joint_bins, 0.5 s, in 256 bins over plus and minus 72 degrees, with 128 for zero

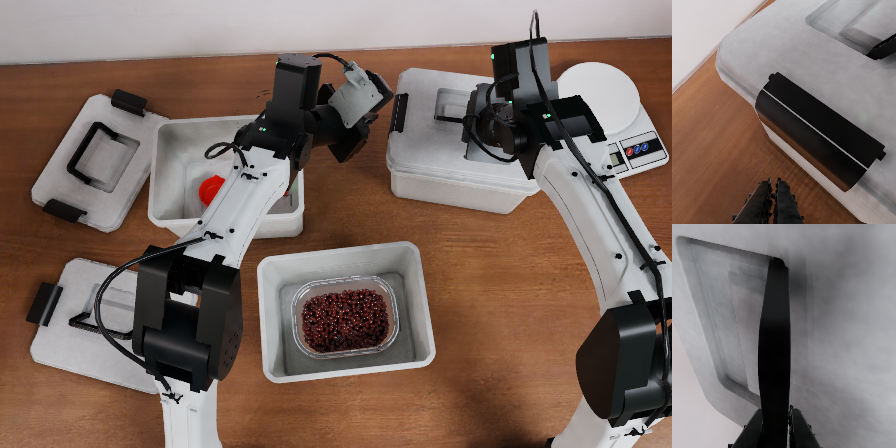R joints 9 112 97 -42 -5 108, 495 -154 176, 53 16 -83, -85 17 -50, 7. L joints -17 126 100 -16 31 30, 529 -9 146, 45 -68 -58, -86 -51 -7, 0. Camera 82 26 913, 33 3 -94, -3 -100 -4

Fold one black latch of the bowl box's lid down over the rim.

128 130 134 123 128 128 0 128 128 128 128 128 128 0
